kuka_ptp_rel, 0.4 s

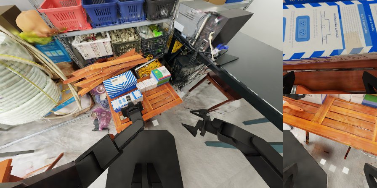R joints 36 39 -9 -115 -29 36 27, 325 -252 156, 52 55 -65, 72 -69 0, 99. L joints 0 -5 -50 93 6 73 -48, 434 100 60, 59 25 -77, 40 -92 0, 99. Torso joints 140. Base. Camera 216 24 631, 50 0 -86, 0 -100 0

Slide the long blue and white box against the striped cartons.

L: PTP_REL {A1 -2.36, A2 5.34, A3 6.50, A4 -3.79, A5 0.61, A6 -1.80, A7 7.53}
L: GRIP(100.0)
